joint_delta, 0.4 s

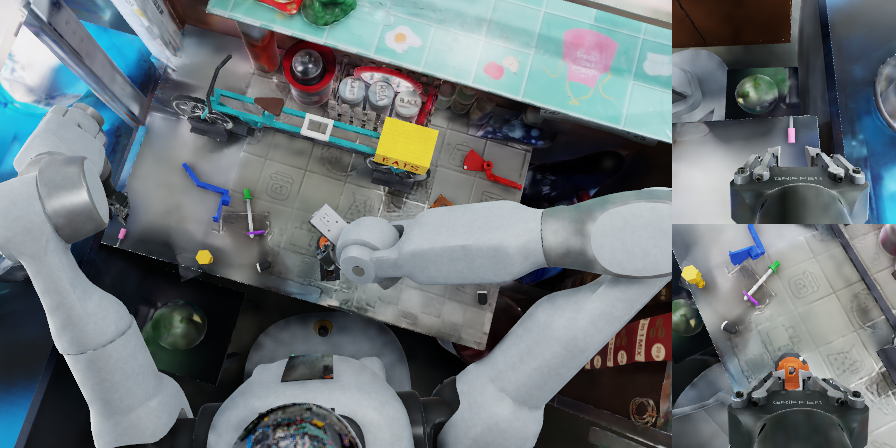R joints 63 61 -99 133 152 -27 38, 306 -39 147, 20 19 -96, 70 -72 0, 18. L joints 126 79 -10 -85 55 -38 -39, 400 427 55, -32 12 -94, 37 93 0, 33. Camera 160 -41 1182, 17 -1 -98, -6 -100 0

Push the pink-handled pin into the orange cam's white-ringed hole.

R506504495500500502495487 L507499501498494506507495
